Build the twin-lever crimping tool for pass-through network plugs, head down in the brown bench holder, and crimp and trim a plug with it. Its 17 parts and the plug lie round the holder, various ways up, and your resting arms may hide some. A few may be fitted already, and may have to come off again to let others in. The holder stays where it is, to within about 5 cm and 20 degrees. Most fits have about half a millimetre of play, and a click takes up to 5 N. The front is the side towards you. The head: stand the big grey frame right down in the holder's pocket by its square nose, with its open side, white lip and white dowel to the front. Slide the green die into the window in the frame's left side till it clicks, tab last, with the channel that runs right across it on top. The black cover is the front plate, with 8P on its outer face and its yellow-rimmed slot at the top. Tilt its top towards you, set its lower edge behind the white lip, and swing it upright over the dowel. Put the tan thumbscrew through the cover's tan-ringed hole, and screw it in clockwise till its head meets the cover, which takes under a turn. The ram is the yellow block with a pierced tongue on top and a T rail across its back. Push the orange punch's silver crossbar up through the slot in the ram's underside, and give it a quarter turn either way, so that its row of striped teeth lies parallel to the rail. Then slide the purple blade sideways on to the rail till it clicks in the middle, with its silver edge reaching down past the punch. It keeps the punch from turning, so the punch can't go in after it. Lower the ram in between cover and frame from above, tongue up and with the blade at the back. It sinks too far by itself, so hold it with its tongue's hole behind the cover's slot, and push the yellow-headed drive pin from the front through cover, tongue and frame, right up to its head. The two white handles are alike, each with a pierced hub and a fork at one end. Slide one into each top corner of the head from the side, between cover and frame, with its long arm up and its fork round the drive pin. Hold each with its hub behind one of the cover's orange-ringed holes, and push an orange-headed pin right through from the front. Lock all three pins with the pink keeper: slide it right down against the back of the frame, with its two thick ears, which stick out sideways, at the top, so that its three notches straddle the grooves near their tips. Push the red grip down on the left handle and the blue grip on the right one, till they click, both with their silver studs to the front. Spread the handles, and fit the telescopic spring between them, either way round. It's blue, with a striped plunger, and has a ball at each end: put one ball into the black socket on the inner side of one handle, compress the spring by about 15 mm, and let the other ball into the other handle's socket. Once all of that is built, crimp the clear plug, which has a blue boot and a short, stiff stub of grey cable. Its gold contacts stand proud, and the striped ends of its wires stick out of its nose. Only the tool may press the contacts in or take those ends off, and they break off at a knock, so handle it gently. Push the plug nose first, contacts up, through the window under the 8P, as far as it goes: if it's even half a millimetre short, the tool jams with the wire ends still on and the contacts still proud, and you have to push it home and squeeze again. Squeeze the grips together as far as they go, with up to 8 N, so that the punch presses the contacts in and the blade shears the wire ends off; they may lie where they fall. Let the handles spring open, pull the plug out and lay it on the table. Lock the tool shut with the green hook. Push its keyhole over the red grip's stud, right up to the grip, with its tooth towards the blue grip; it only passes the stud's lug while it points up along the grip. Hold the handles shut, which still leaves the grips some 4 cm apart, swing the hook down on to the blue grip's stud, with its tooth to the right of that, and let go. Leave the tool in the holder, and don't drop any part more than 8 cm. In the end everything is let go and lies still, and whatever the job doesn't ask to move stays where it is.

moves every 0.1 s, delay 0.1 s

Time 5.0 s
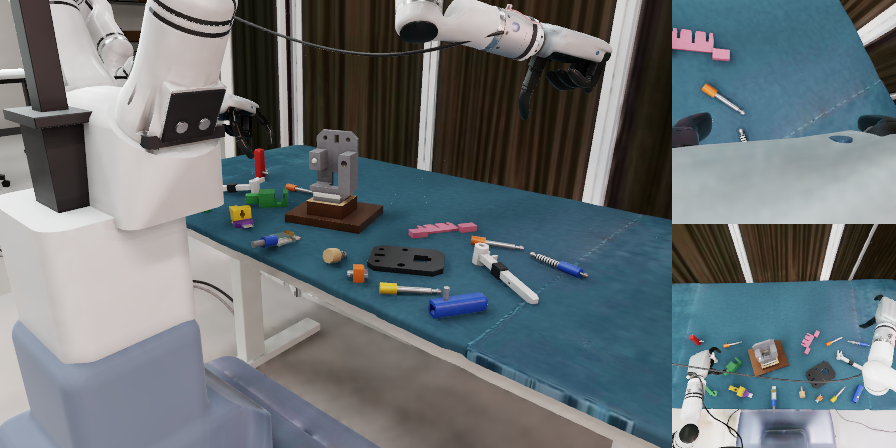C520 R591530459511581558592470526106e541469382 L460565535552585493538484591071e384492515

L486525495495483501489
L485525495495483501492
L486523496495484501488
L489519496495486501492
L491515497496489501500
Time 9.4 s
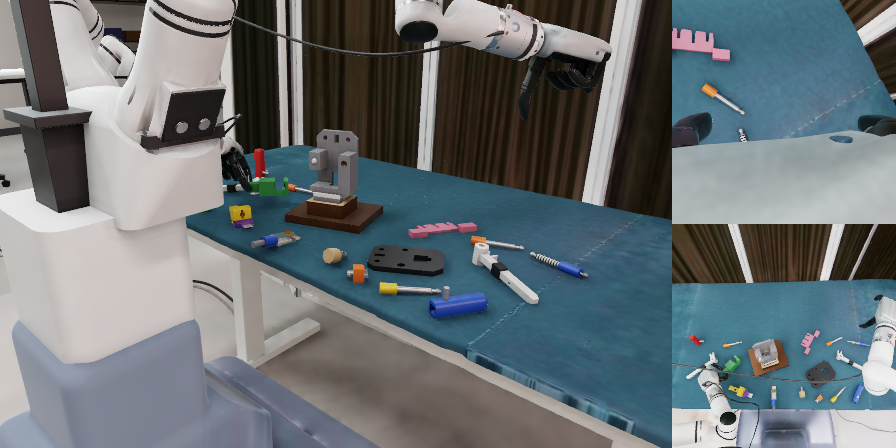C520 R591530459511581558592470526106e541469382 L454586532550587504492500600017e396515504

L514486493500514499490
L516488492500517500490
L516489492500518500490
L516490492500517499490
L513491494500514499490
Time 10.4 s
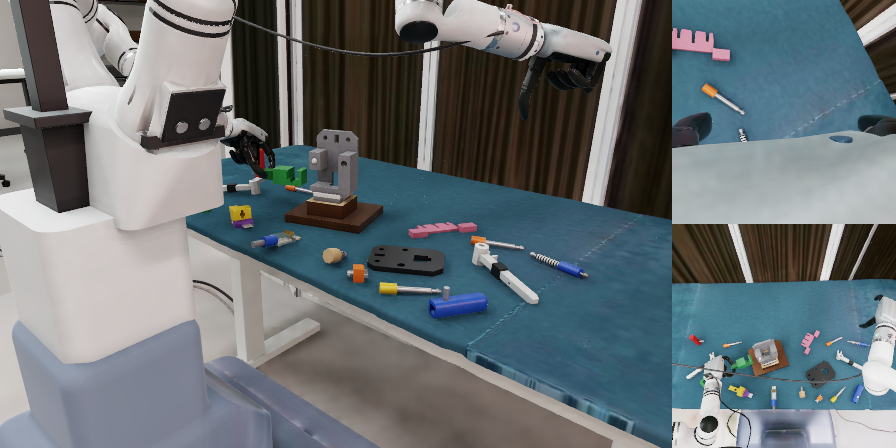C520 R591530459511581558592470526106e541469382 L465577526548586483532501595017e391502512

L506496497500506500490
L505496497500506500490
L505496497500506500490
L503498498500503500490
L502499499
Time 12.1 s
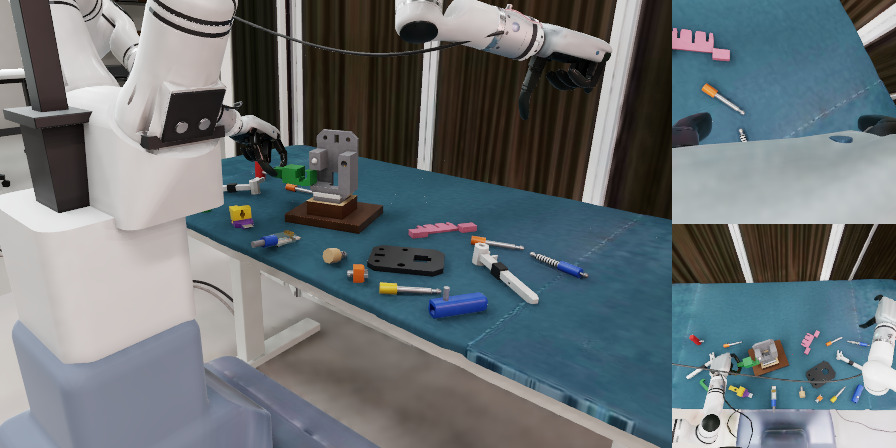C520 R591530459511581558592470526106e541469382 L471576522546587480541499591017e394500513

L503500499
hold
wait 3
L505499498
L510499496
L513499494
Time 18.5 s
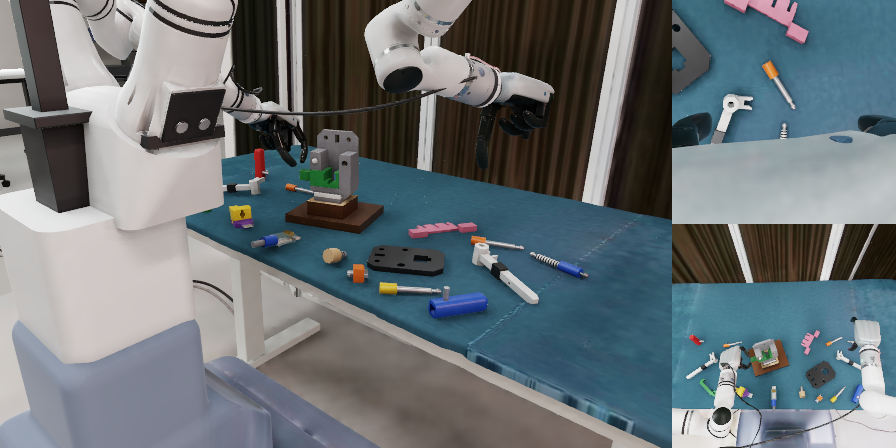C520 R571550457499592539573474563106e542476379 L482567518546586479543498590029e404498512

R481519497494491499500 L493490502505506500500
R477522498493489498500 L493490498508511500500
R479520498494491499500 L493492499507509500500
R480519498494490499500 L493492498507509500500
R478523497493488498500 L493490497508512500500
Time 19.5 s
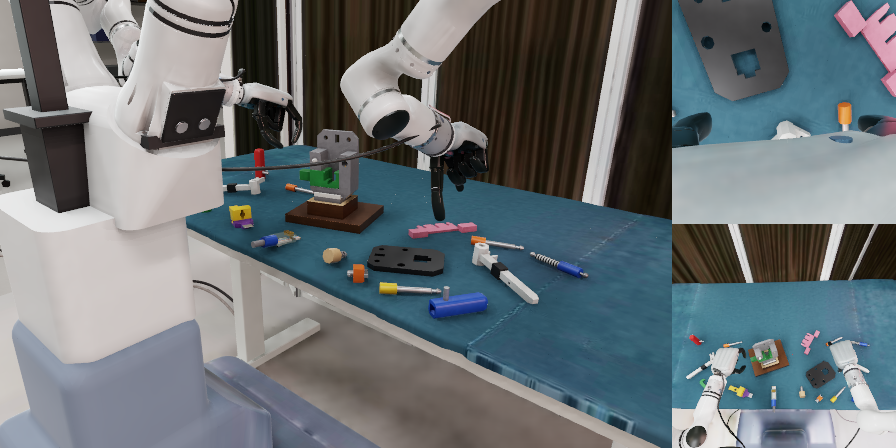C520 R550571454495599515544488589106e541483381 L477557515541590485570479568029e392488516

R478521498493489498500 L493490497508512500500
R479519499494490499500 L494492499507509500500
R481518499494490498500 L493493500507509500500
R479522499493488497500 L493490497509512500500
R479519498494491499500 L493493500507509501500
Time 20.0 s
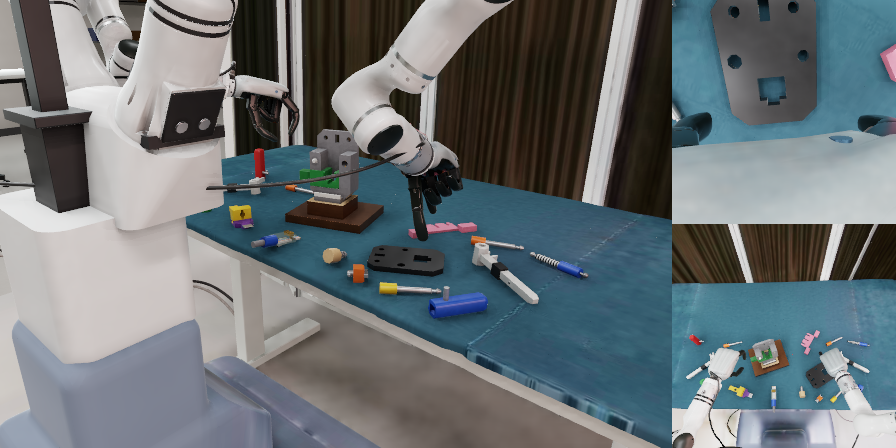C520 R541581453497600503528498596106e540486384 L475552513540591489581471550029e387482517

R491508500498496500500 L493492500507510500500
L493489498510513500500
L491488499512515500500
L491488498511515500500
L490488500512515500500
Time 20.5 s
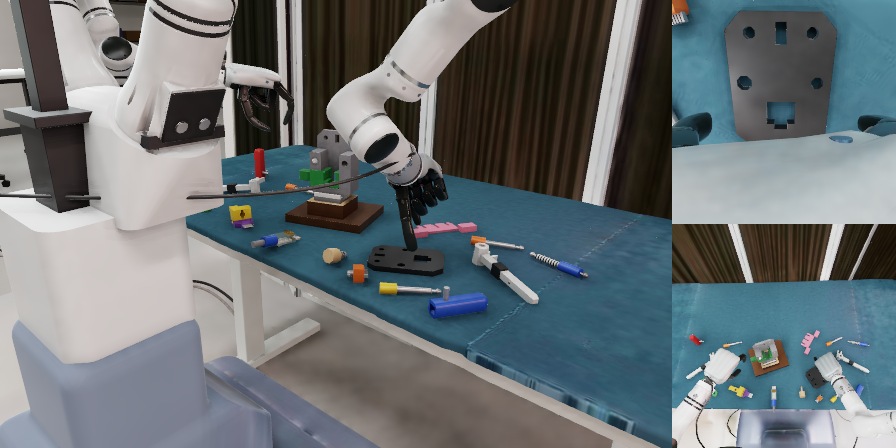C520 R537584453498600500522501598106e540488386 L473547510539592494590464525029e381473516

L491488499512515500500
L491488500513515500500
L491488499512515500500
L492487499512515500500
L492486498512516500500
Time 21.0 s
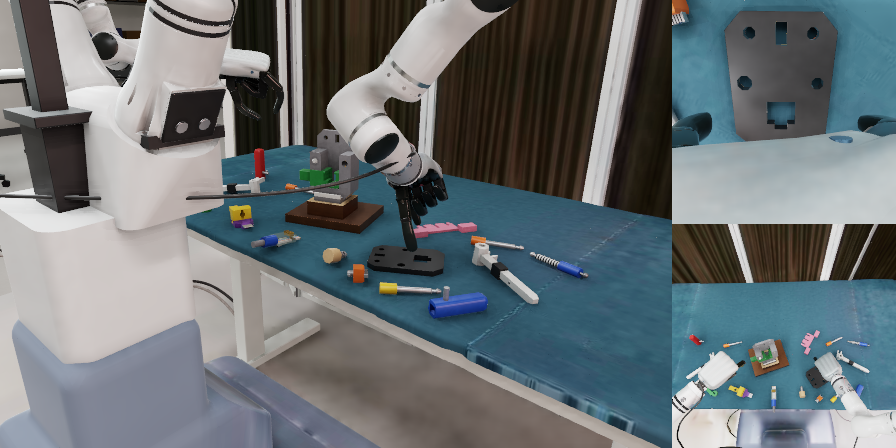C520 R537584453498600500522501598106e540488386 L469540507539592501592461492029e378463514

L493486498512516499500
L493486499513515499500
L493486498512515499500
L493486497512516499500
L493486498512516499500
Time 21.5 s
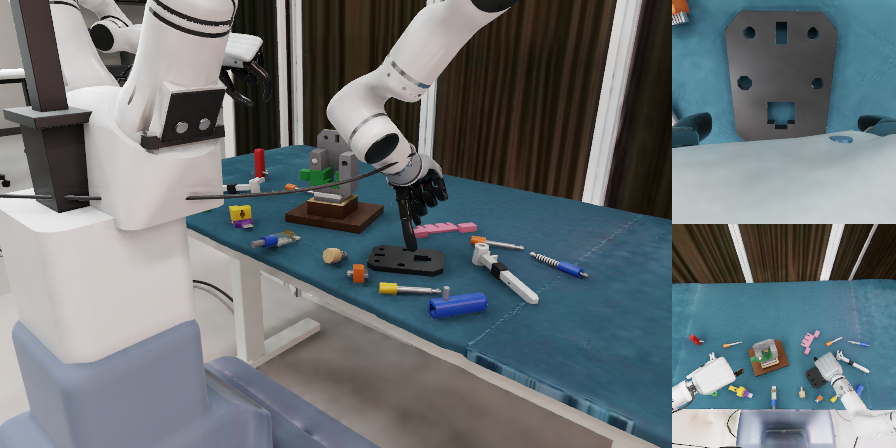C520 R537584453498600500522501598106e540488386 L465534505541591507584465459029e379454512

L493485497512516499500
L494485497512516499500
L494486497511516499500
L494486497511515499500
L493486496512515499500
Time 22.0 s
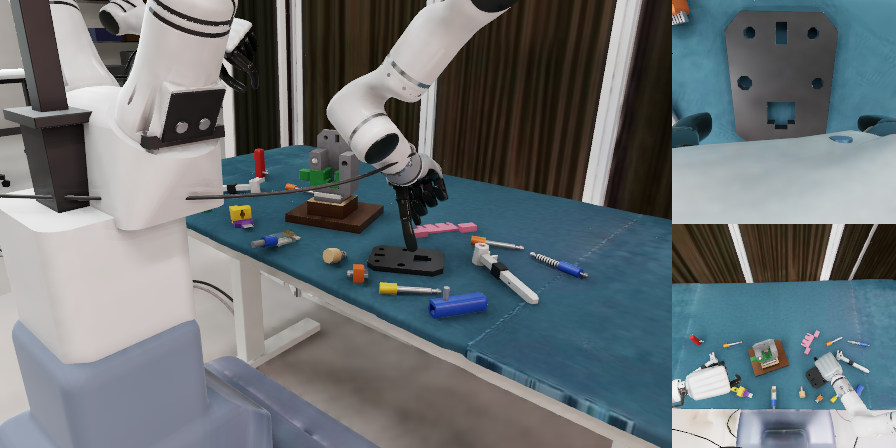C520 R537584453498600500522501598106e540488386 L462527502545588512568475431029e381447510

L493485496511516500500
L493485496511516500500
L494485497512516499500
L494486496511516499500
L495485495511516499500
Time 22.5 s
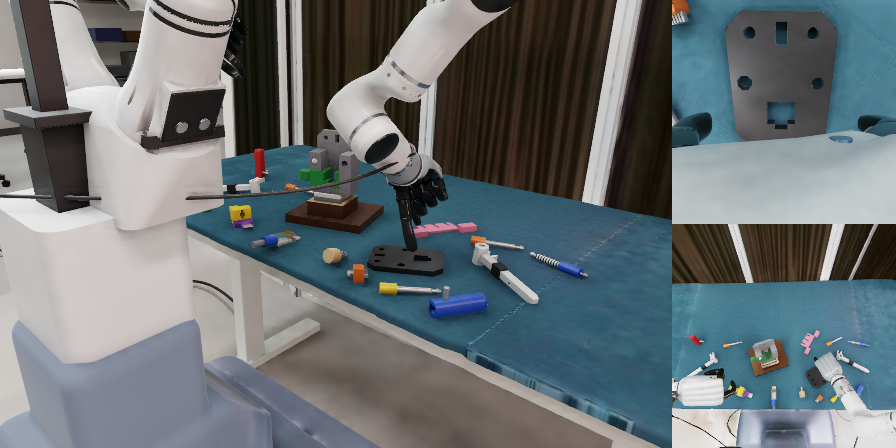C520 R537584453498600500522501598106e540488386 L458521499549585516546490412029e383442507

L494484495511517499500
L497489497507510499500
L498491498506508499500
L496491497507510499500
L497490497507510499500
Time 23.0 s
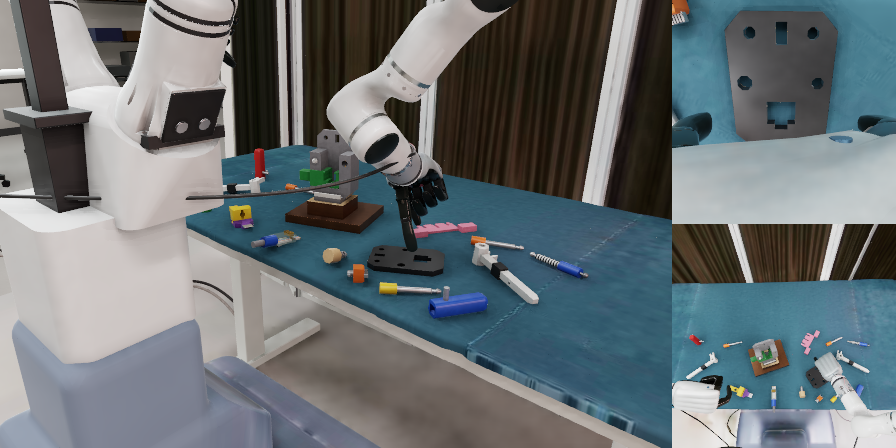C520 R537584453498600500522501598106e540488386 L455516497554583517526503403029e385438505

L499494498504506499500
L499494498503505499500
L497493498504507500500
L497492497505508500500
L498492497506508499500
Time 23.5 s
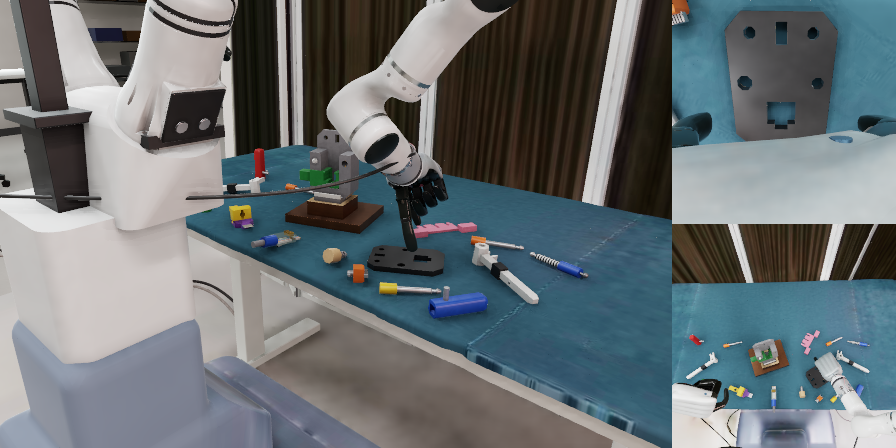C520 R537584453498600500522501598106e540488386 L454513496556581517514511402029e386436504

L499494498504506499500
L500496500502503500500
hold
hold
hold
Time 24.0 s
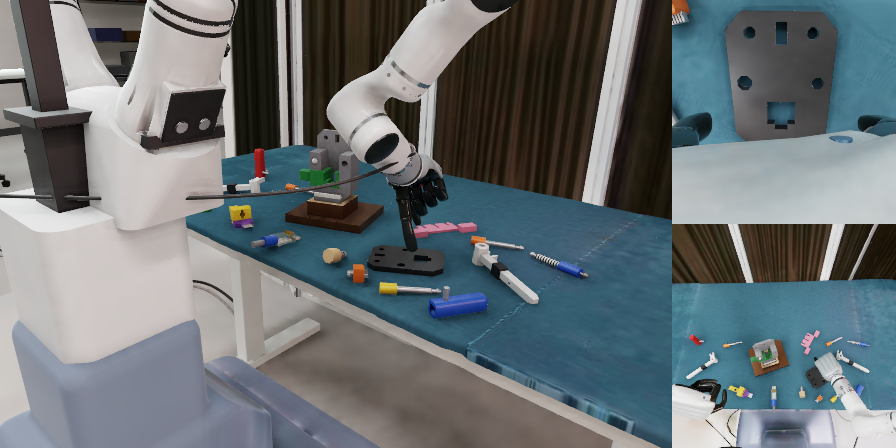C520 R537584453498600500522501598106e540489386 L453511495558580517507515401029e387435503

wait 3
R500509500
R500516500
R497518499
R497514500
R498510500
R498508500
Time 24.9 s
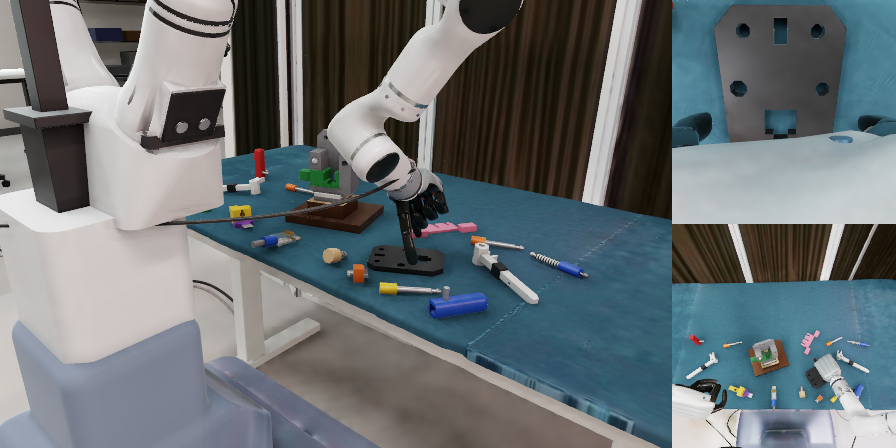C520 R538590453498600500522501598106e539493387 L453511495558580517507515401029e387435503

R498508500
R498507500
R498507500
R498507500
R498508500
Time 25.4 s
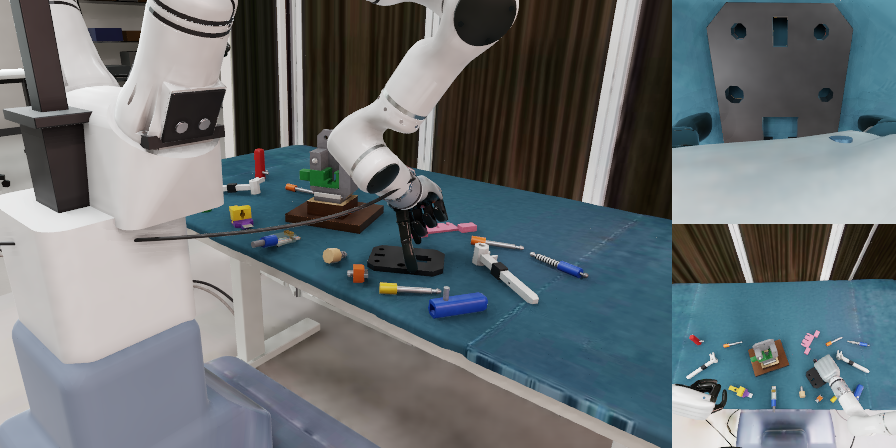C520 R538594453498600500522501598106e538496387 L453511495558580517507515401029e387435503

R498505500500500500460
R498502500500500500460
R498500500500500500460
R499500500500500500460
R499500500500500500460
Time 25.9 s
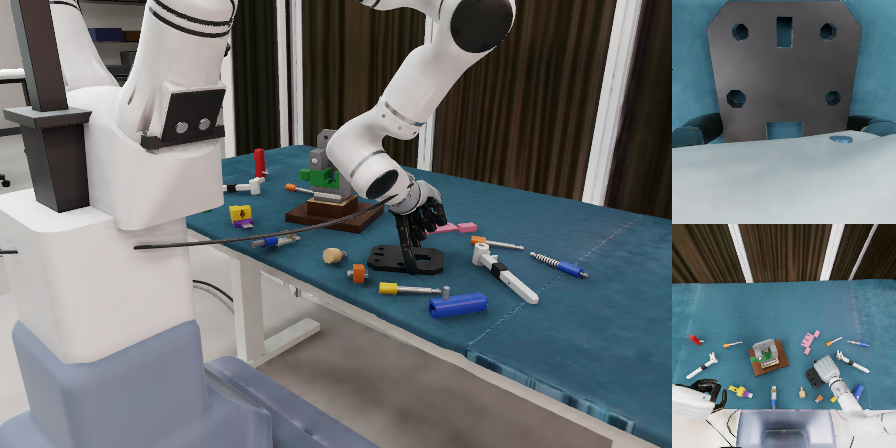C520 R537595452498600500522501598091e537497387 L453511495558580517507515401029e387435503

hold
R499487500
R499473500
R500470504500499501490
R499475505499498503490
R490479508496494507490
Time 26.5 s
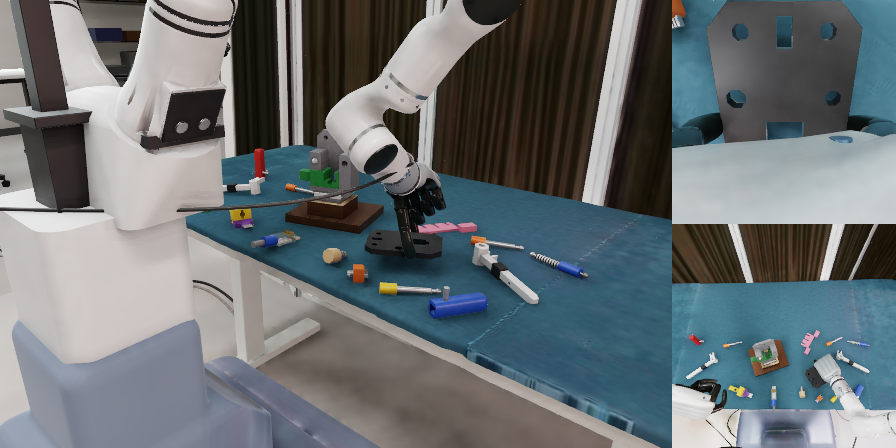C520 R536587452496600499521502598091e539489387 L453511495558580517507515401029e387435503

R484479511495492509490
R479477514494490511490
R476476515493488513490
R477475516493487513490
R478476515493488512490
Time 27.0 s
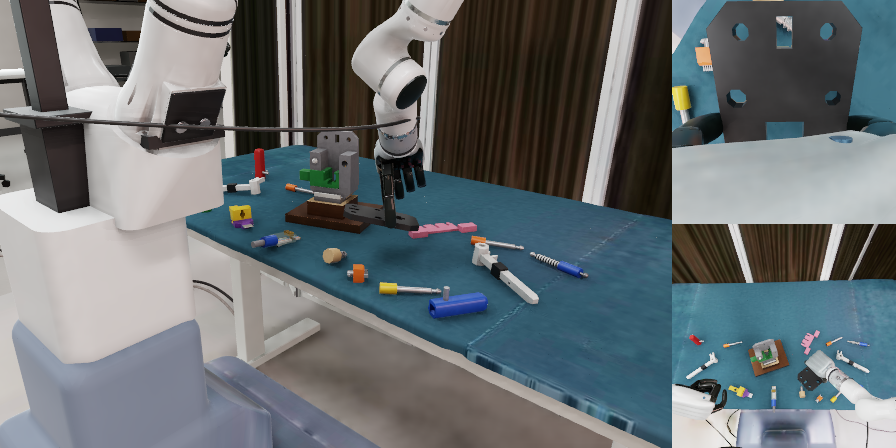C520 R525576458476596486504515599091e540471390 L453511495558580517507515401029e387435503

R477476514492488512490
R475476514492487513490
R476476514493487513490 L509507492495495500515
R476477513493488513490 L517513484490489500515
R474478513492488514490 L520517479488487501521
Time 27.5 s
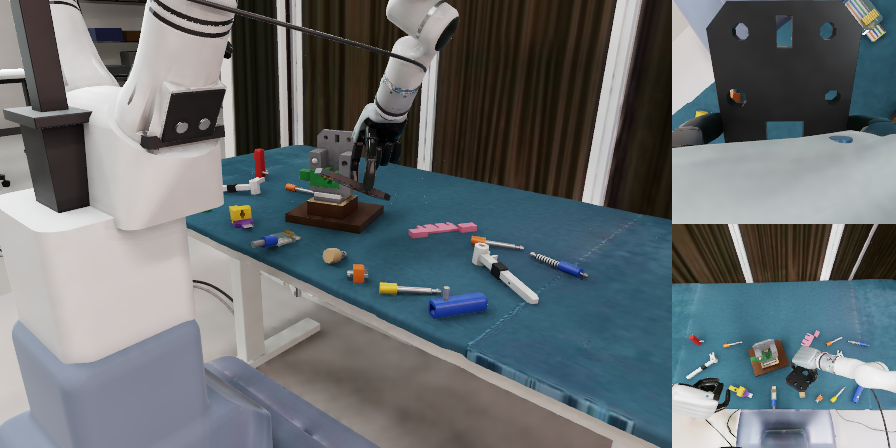C520 R513565465460586467478526594091e539464391 L456512494557580516512512401037e387435503

R471478513492488515490 L520518479488488502516e507507506
R470477514493488515490 L521518479487488502521
R470477513492488515490 L521518478487488502516
R470476514492488515490 L520518478488488501521
R470477513493488514490 L519517479488488501516
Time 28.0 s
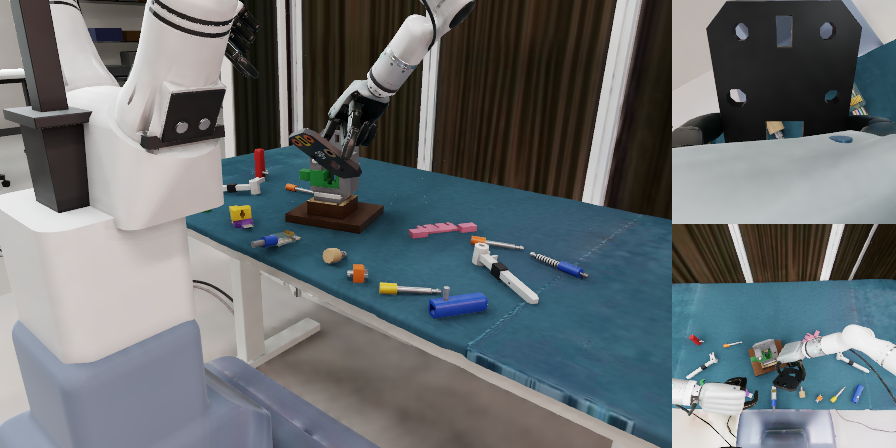C520 R501554472449568447453530583091e536472403 L467520484553584511533492406066e390440507

R479486508496492509490 L511511486492492502510
R489494502498496504490 L510510487493493502516
R498499500 L513510487492492501516
L512511486492493501509
L506507491495496501500
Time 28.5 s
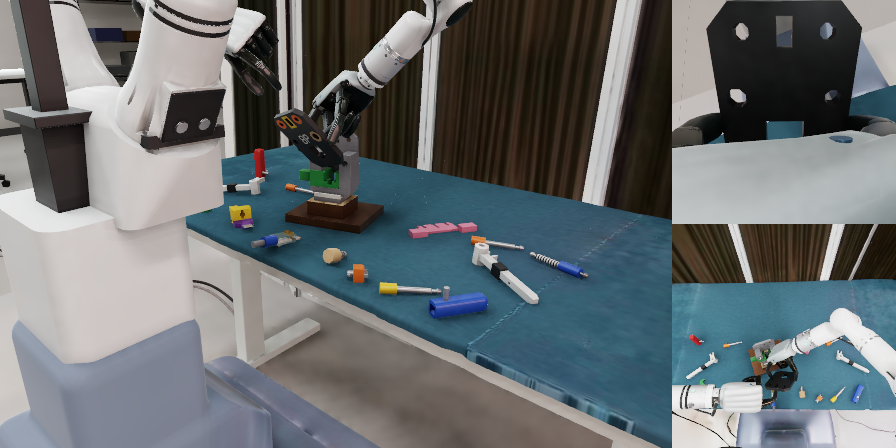C520 R495549474448559439443529577091e531476414 L475525477550586507547480414087e392446510

L505506493496496501515
L506506493496496500515
L505506492495496501508
L504505493496497501500
L504505494496497501500
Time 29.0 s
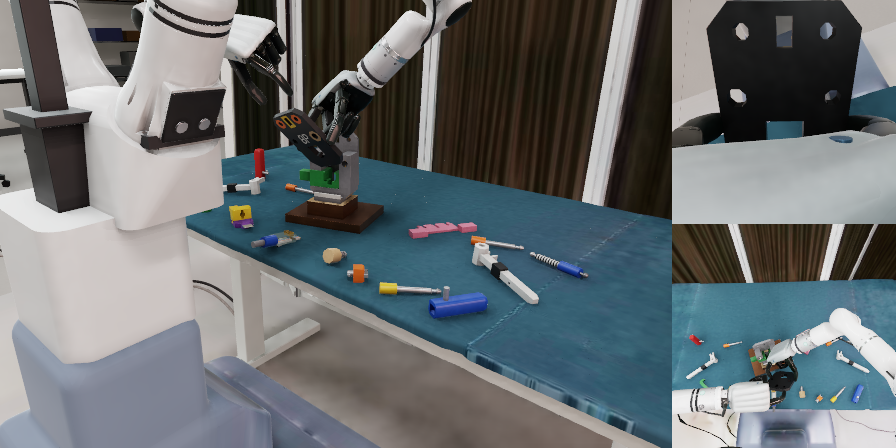C520 R495549474448559439443529577091e530476414 L478528474550587505552475419099e393450512

L504505494496497501500
L504505495497497500500
L504504495497497500500
L501503496
L500501498
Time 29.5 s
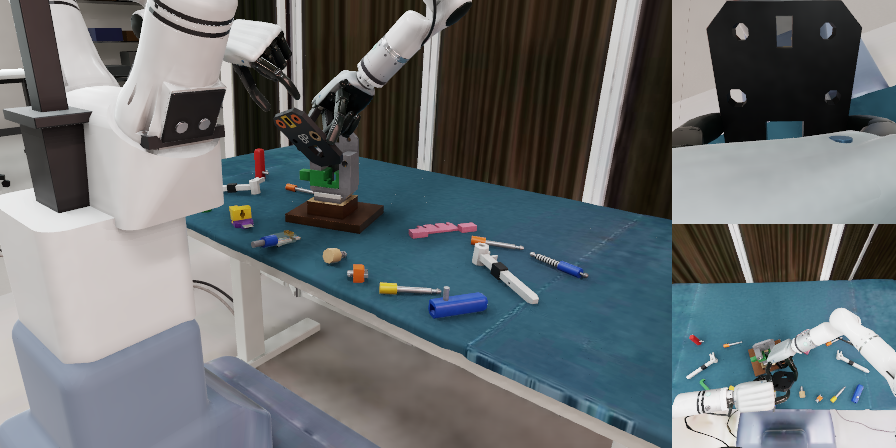C520 R495549474448559439443529577091e530476414 L480530472549587504556471422099e393454514

hold
hold
L503507500
L506513500
L504510501
L504509500
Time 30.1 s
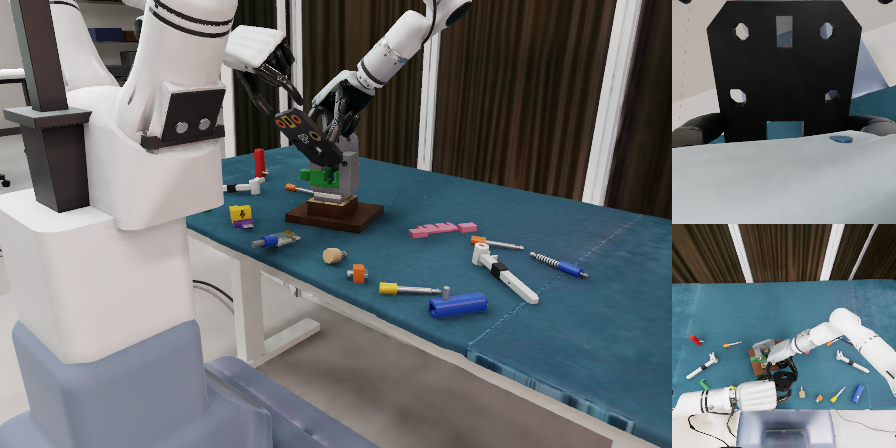C520 R495549474448559439443529577091e530476414 L481532472549587503556471423099e395457515

L505509501
L505510501
L503506500
L502505500
L503506500
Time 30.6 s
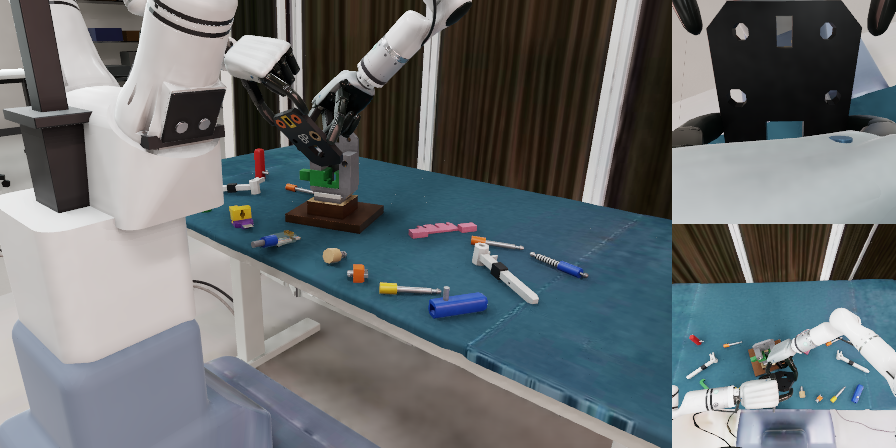C520 R495549474448559439443529577091e530476414 L483536472549587503556471423099e397460516

L504508501
L504508501
L503506500
L501503500500499500460
L500501500500499500460
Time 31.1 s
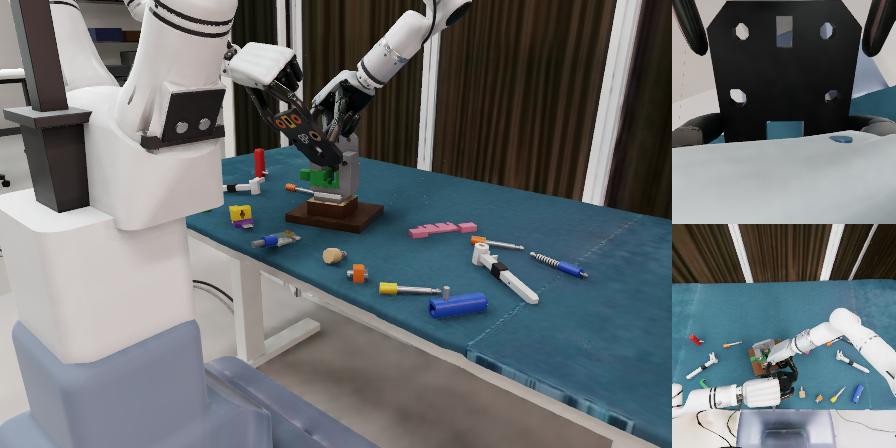C520 R495549474448559439443529577091e530476414 L485539472549587503556471423095e398463516

L500501500500500501460
L500501500499500501460
L500501500500500500460
hold
hold
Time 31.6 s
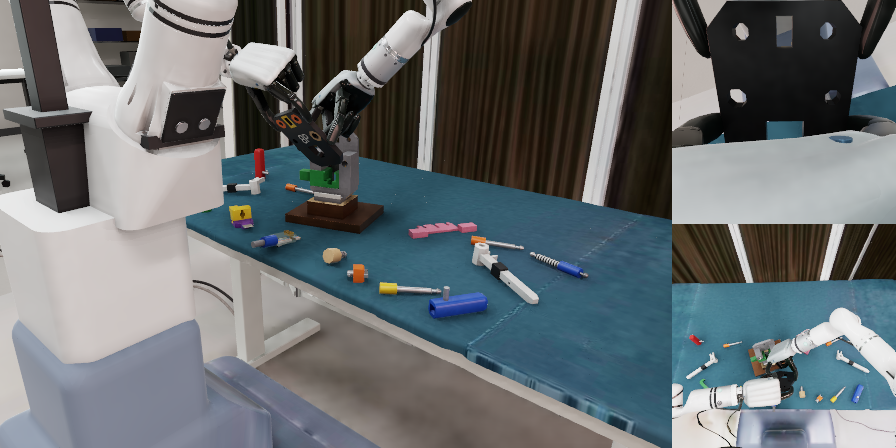C520 R495549474448559439443529577091e530476414 L485539472549587503557471423091e398463516

hold
hold
R500500500500500500520
R500500500500500500520
R500500500500500500515
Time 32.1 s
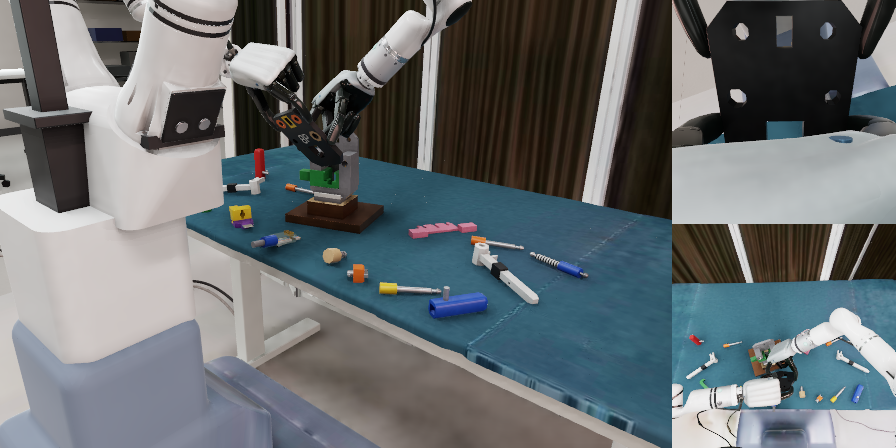C520 R495549474448559439443529577094e530476414 L485539472549587503557471423091e398463516

R500500500500500499505
hold
hold
R502501499
R506495505
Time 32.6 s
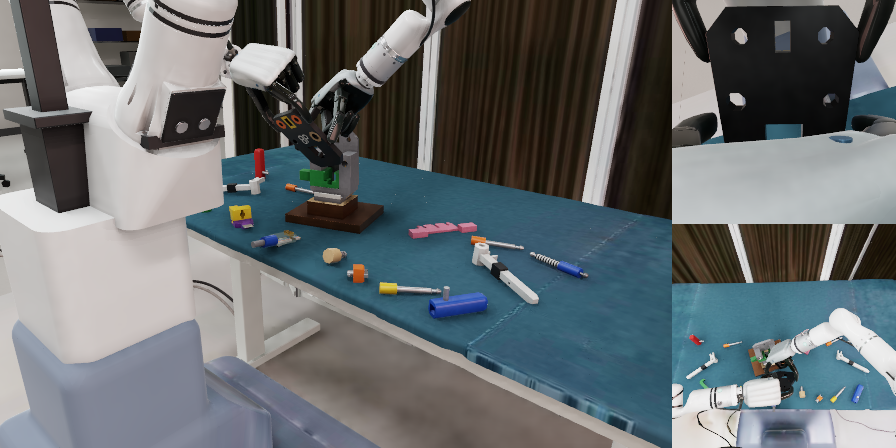C520 R495549474448559439443529577099e530476414 L485539472549587503557471423091e398463516

R511490510
R513494508501501498500
R511501502500501497500
R522508498500503494500
R532513497500505491500
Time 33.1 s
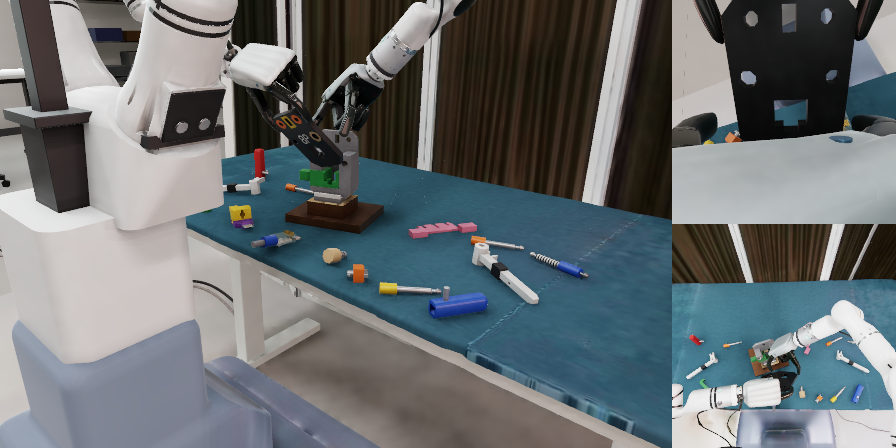C520 R501547477449562440445531578099e529476416 L485539472549587503557471423091e398463516

R535514495500506489500
R522509497500503493500
R522509497500503494500
R528512497500504492500
R535515495500505489500
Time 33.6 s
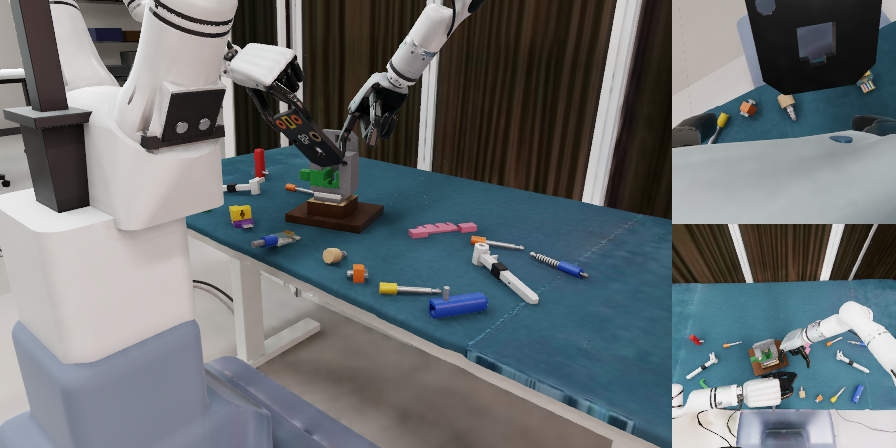C520 R515553476455569443456538581099e531474413 L485539472549587503557471423091e398463516

R522509497500504493500
R521509497500504494500
R528512496500504492500
R535515495500505489500
R522509497500503493500
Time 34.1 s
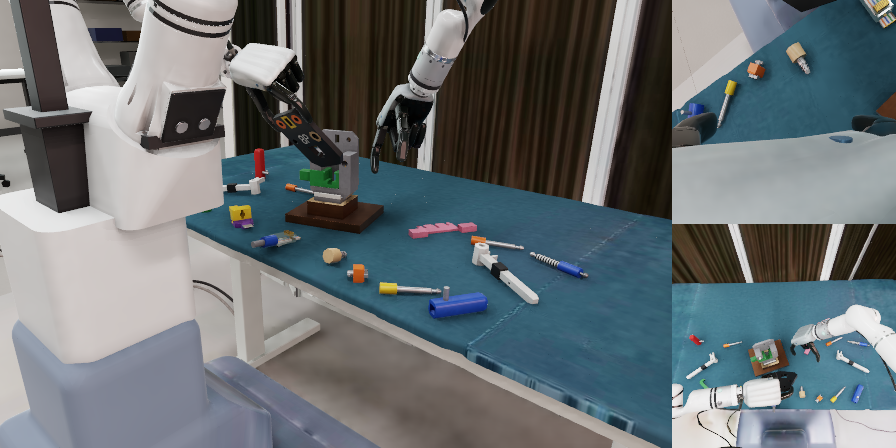C520 R529559474462575446468544584100e533473410 L485539472549587503557471423091e398463516

R522507496500503493500
R529508495500504491500
R536510493500504489500
R522507496500503494500
R522504495501502494500
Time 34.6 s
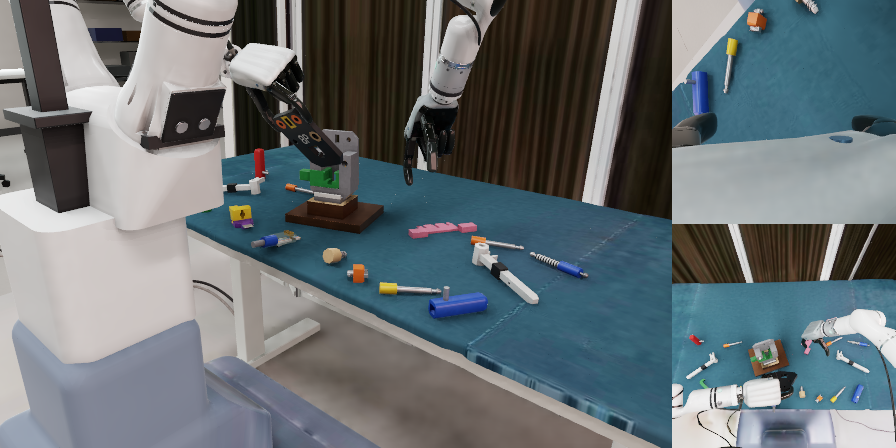C520 R542563472470580449480547586100e534472407 L485539472549587503557471423091e398463516

R529504493501502491500
R537504490501502488500
R523502494501502493500
R523501494501502493500
R529501492502501491500
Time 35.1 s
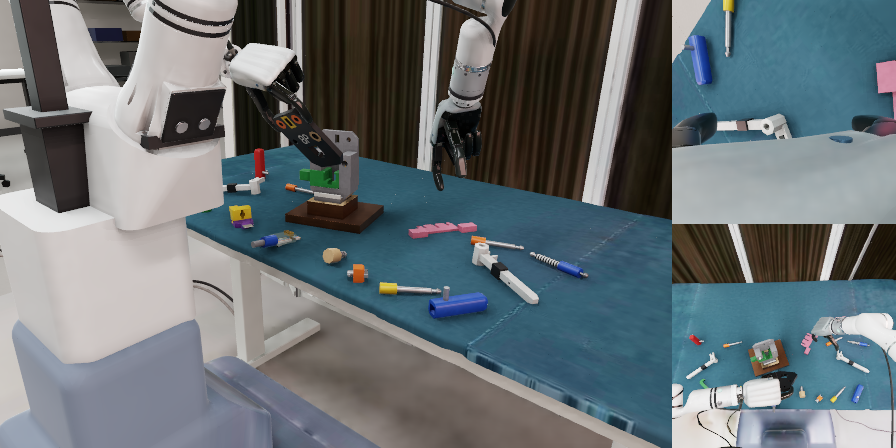C520 R555565469481585451489548587100e536470404 L485539472549587503557471423091e398463516

R537501490502501489500
R523501493501501493500
R522501493501501493500
R528500492501501490500
R537500489502502488500
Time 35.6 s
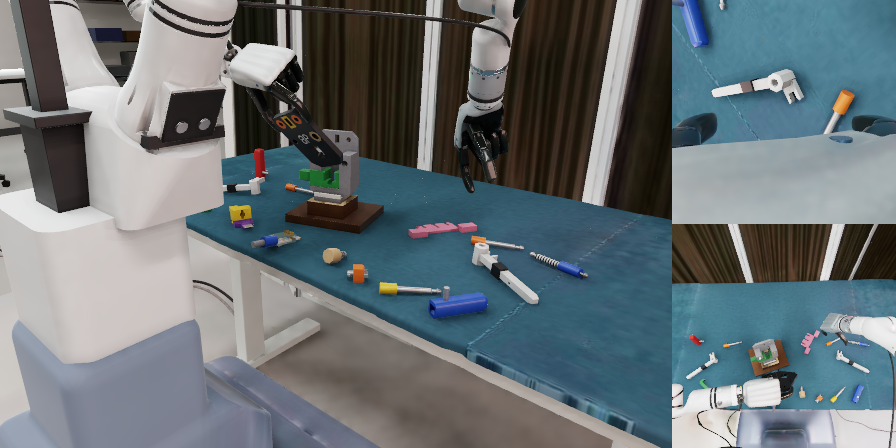C520 R569565466494588453497547588100e537469401 L485539472549587503557471423091e398463516

R522500493501501493500
R522498492501500492500
R529495492503498489500
R533494490503498488500
R531492488503497488500
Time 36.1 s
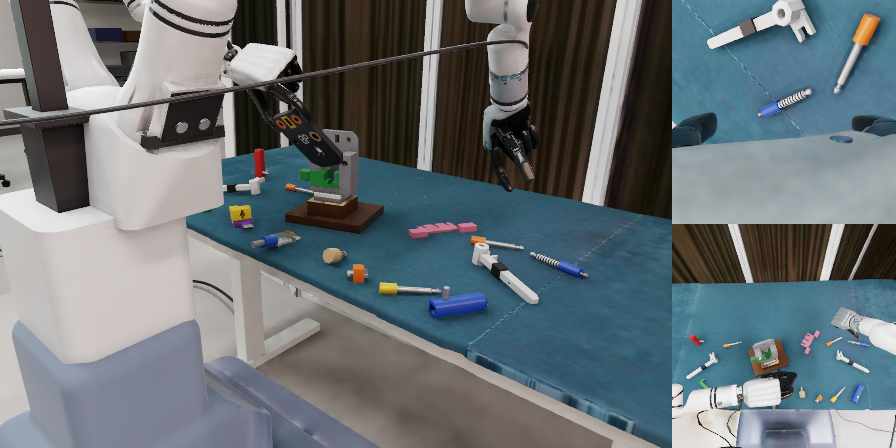C520 R584564462510589456505543590100e538468396 L485539472549587503557471423091e398463516

R531489489503496486500
R525491490503497489500
R524489490503495488500
R527487489504493486500
R520490491503496491500
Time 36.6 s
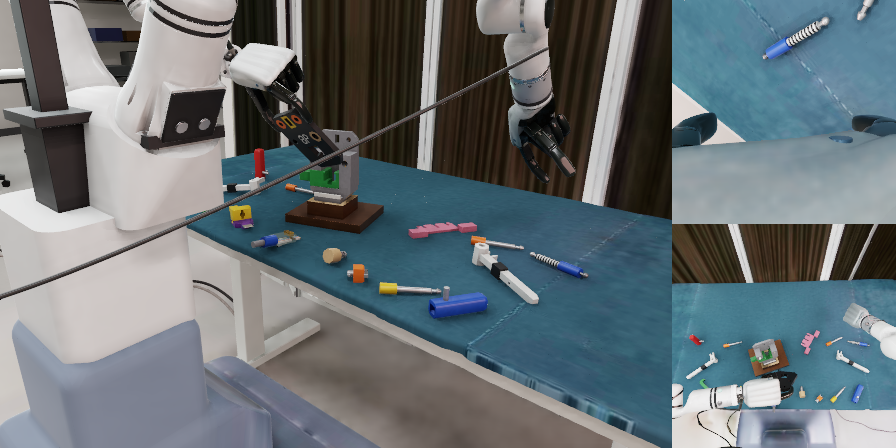C520 R598559457534586463506537593100e540467389 L485539472549587503557471423091e398463516

R509492492504494493500
R504488494505489490500
R501488489505487490500
R495488490505486491500
R484492488506486495500
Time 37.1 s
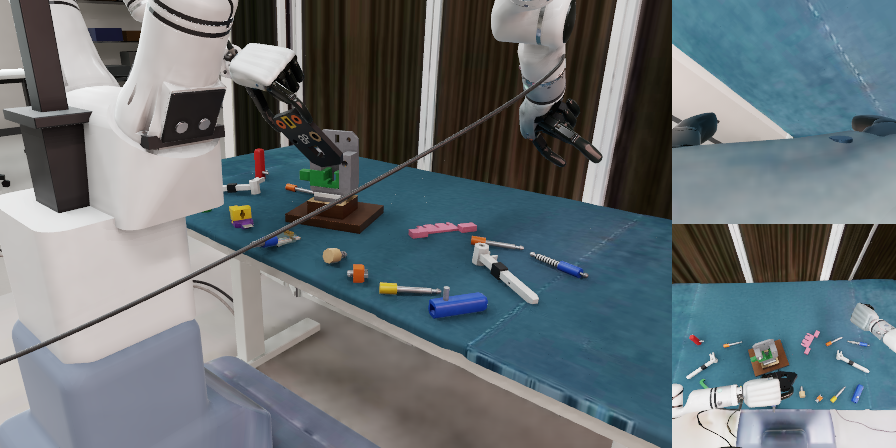C520 R602552454557579478494531595100e541476370 L485539472549587503557471423091e398463516

R477494487506486498500
R468498488505487502500
R463500490504488504500
R469500492503490503500
R470500492503490503500 L503504507498497504490
